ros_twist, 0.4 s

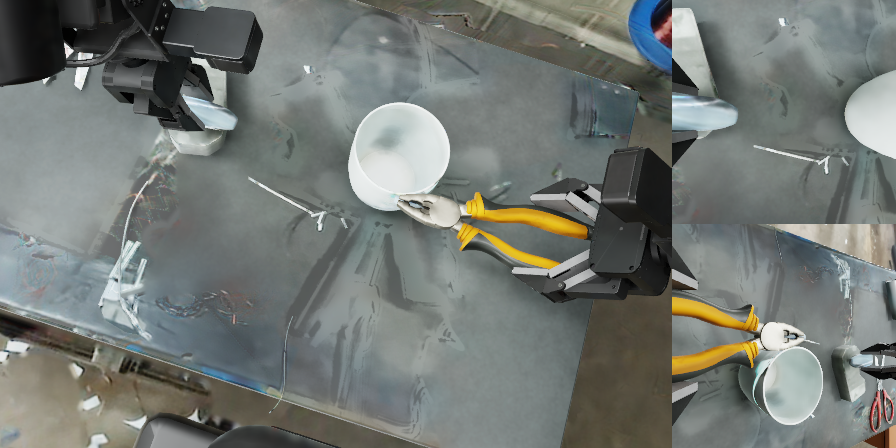R 396 -125 150, -2 66 -75, 100 2 0, 68. L 438 237 74, 4 -34 -94, -100 -9 -1, 26. Camera 148 50 860, 27 1 -96, 31 -95 8

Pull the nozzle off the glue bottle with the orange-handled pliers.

right_twist: {linear: {x: 0.124, y: 0.035, z: 0.017}, angular: {x: -0.22, y: -0.02, z: 0.01}}
right_gripper: {position: 0.030}
left_twist: {linear: {x: 0.008, y: 0.013, z: -0.047}, angular: {x: -0.01, y: 0.00, z: -0.02}}
left_gripper: {position: 0.044}
